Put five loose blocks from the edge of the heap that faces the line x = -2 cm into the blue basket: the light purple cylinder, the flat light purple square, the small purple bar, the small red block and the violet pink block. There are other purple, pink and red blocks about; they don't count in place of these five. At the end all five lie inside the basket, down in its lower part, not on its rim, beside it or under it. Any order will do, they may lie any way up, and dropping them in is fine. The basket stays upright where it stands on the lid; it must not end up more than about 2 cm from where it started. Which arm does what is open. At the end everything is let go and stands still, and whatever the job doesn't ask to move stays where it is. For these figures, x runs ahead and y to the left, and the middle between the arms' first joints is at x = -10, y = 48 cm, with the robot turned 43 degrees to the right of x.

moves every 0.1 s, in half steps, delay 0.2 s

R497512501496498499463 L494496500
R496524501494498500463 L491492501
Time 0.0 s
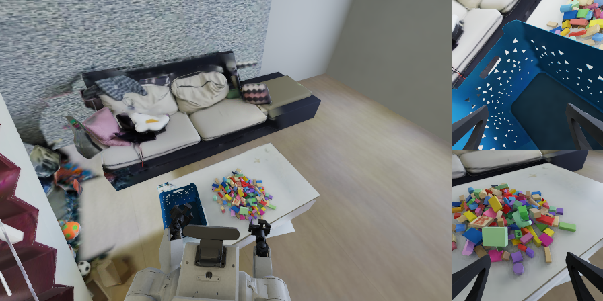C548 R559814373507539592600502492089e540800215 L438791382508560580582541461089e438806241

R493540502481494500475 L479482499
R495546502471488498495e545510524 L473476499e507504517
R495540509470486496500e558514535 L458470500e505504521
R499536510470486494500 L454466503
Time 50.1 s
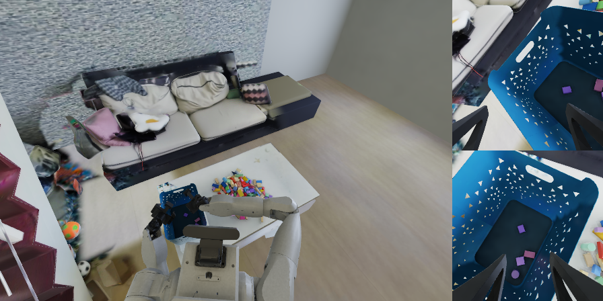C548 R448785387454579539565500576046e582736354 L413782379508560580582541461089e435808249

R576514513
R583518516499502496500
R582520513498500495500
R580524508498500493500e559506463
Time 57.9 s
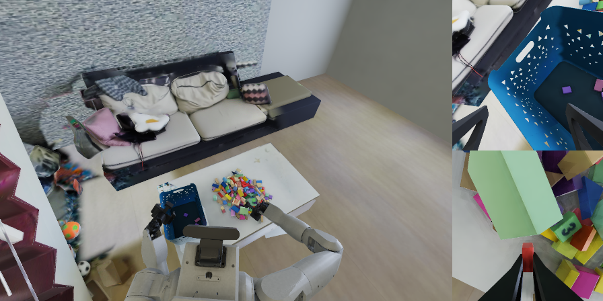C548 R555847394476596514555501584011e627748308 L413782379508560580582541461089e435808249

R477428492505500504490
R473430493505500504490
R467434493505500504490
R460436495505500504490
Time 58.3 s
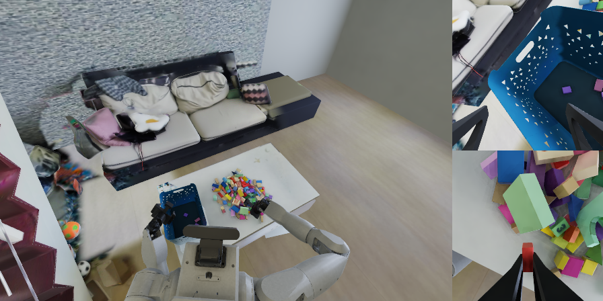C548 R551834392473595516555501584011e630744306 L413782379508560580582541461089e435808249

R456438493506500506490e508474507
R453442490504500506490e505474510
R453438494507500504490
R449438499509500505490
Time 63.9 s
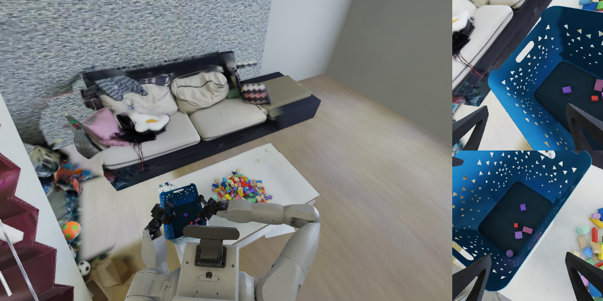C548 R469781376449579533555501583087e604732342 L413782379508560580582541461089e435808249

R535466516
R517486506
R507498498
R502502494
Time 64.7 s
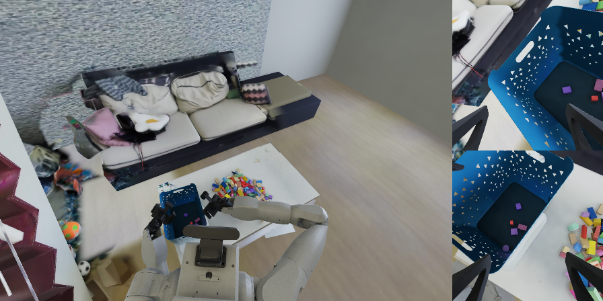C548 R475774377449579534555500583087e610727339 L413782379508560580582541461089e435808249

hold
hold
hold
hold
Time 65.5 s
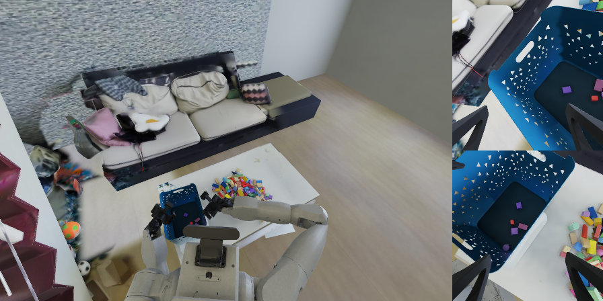C548 R475774377449579533555500584087e610727339 L413782379508560580582541461089e435808249

hold
hold
hold
hold
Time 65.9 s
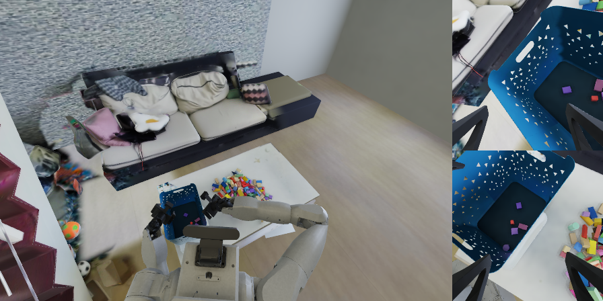C548 R475774377449579533555500584087e610727339 L413782379508560580582541461089e435808249

done
